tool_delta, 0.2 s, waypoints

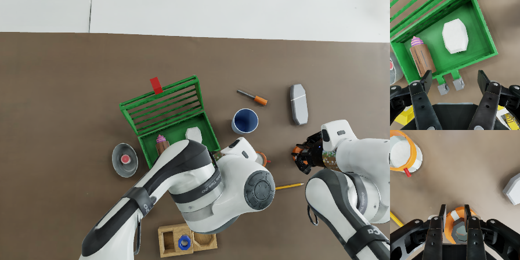R 351 804 59, -16 98 13, 52 -2 85, 29. L 34 768 35, -26 94 21, 96 28 -3, 73. Camera 875, 2 99 15, 100 -2 0

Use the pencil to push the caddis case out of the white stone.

R487461494505498473498 L510489514491513482501
